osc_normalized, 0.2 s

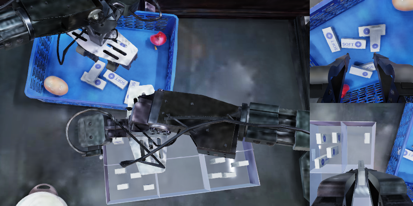R 81 1 130, -2 15 -99, 99 12 0, 8. L 257 82 86, -2 -2 -100, 52 85 -3, 39. Camera 1 0 729, 24 -4 -97, -1 -100 4

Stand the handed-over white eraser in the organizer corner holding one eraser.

[0.004, -0.001, -0.005, 0.000, 0.000, 0.000, 1.00, 0.006, 0.008, 0.006, -0.002, -0.004, 0.002, -0.29]
